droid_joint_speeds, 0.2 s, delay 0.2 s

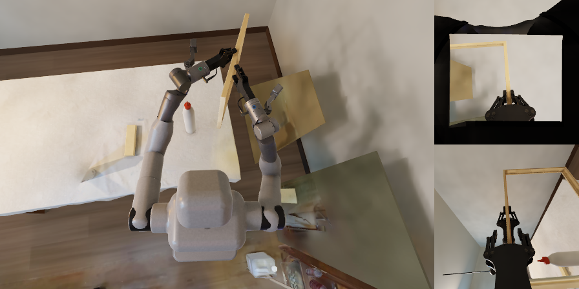R joints 41 17 -9 -122 123 -7 -65, 542 -112 458, 92 40 0, 0 0 -100, 59. L joints -69 0 23 -64 -138 23 42, 645 -108 452, 56 -83 0, 0 0 100, 12. Camera -3 9 1218, 31 -6 -95, -1 -100 6

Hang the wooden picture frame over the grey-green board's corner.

[0.06, -0.01, -0.06, 0.10, 0.00, -0.01, 0.06, 0.20, 0.00, 0.00, 0.00, 0.00, 0.00, 0.00, 0.00, 1.00]
